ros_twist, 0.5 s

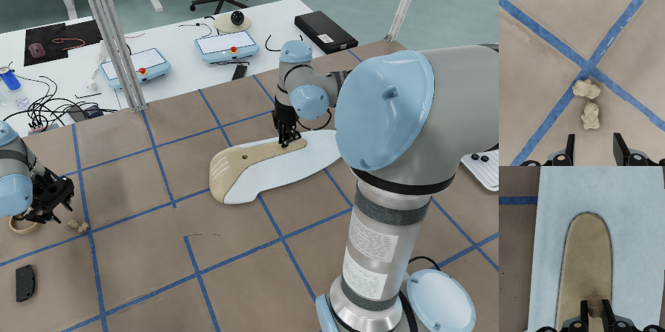R 562 -374 94, -1 0 -100, -100 -1 1, 17. L 604 287 55, -1 0 -100, -62 79 1, 39. Camera -3 1 828, 56 -26 -79, -41 -91 0

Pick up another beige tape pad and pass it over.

right_twist: {linear: {x: -0.001, y: 0.001, z: -0.006}, angular: {x: 0.00, y: 0.00, z: 0.00}}
right_gripper: {position: 0.000}
left_twist: {linear: {x: 0.000, y: 0.000, z: 0.000}, angular: {x: 0.00, y: 0.00, z: 0.00}}
left_gripper: {position: 0.039}
